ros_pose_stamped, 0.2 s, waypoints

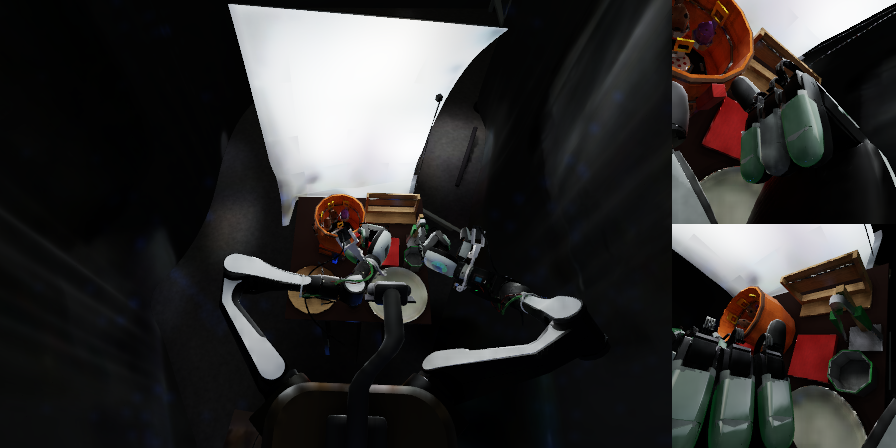R 423 -253 250, 76 -17 -63, -9 -98 15, 94, tips 40 132 71, 42 10 78, 22 76 6, 35 73 -11, 48 73 -25. L 429 3 207, 52 47 -71, 63 -78 -5, 37, tips 31 -101 73, 31 -38 76, 20 -73 13, 36 -71 1, 49 -73 -16. Camera -149 27 1256, 51 2 -86, 2 -100 -2
right_pose: {position: {x: 0.4230, y: -0.2533, z: 0.2501}, orientation: {x: 0.902, y: -0.011, z: 0.422, w: 0.088}}
right_gripper: {position: 0.0940}
right_thumb: {thumb_x: 0.0397, thumb_y: 0.1320, thumb_z: 0.0709}
right_index: {index_x: 0.0424, index_y: 0.0097, index_z: 0.0782}
right_middle: {middle_x: 0.0215, middle_y: 0.0760, middle_z: 0.0056}
right_ring: {ring_x: 0.0346, ring_y: 0.0735, ring_z: -0.0106}
right_little: {little_x: 0.0482, little_y: 0.0725, little_z: -0.0250}
left_pose: {position: {x: 0.4285, y: 0.0030, z: 0.2071}, orientation: {x: -0.876, y: -0.301, z: -0.348, w: 0.147}}
left_gripper: {position: 0.0370}
left_thumb: {thumb_x: 0.0312, thumb_y: -0.1012, thumb_z: 0.0733}
left_index: {index_x: 0.0315, index_y: -0.0384, index_z: 0.0764}
left_middle: {middle_x: 0.0199, middle_y: -0.0730, middle_z: 0.0133}
left_ring: {ring_x: 0.0358, ring_y: -0.0715, ring_z: 0.0013}
left_little: {little_x: 0.0489, little_y: -0.0728, little_z: -0.0159}

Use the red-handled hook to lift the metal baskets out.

right_pose: {position: {x: 0.4231, y: -0.2535, z: 0.2501}, orientation: {x: 0.902, y: -0.011, z: 0.422, w: 0.088}}
left_pose: {position: {x: 0.4332, y: -0.0106, z: 0.1943}, orientation: {x: -0.874, y: -0.274, z: -0.368, w: 0.160}}
left_gripper: {position: 0.0436}
left_thumb: {thumb_x: 0.0312, thumb_y: -0.1008, thumb_z: 0.0732}
